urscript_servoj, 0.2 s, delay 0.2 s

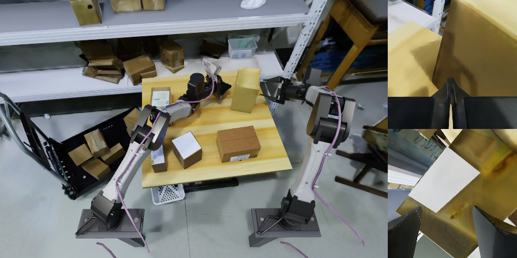R joints -17 131 95 -15 -55 88, 539 -303 107, 58 68 -44, -73 20 -65, 61. L joints -32 157 123 35 25 -15, 569 -145 91, 55 -84 0, -81 -53 25, 0. Camera -169 15 849, 55 0 -84, 0 -100 0
servoj([-0.2911, 2.2787, 1.6528, -0.2554, -0.9644, 1.5405]) # right
rq_move(76) # right
servoj([-0.5662, 2.7443, 2.1392, 0.6102, 0.4301, -0.2631]) # left
rq_move(255) # left

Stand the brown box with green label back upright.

servoj([-0.2178, 2.2885, 1.6193, -0.1786, -0.9657, 1.5930]) # right
rq_move(77) # right
servoj([-0.6220, 2.7730, 2.2013, 0.6025, 0.4466, -0.2709]) # left
